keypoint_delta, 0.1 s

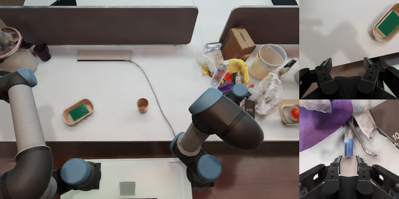R 495 1179 533, 20 97 16, 62 0 -78, 27. L -648 926 436, 0 100 0, 98 0 -20, 64. Camera 1206, 0 90 44, 100 0 0

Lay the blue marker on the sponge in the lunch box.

R511502510503500496497500503 L500500500496500501504500499
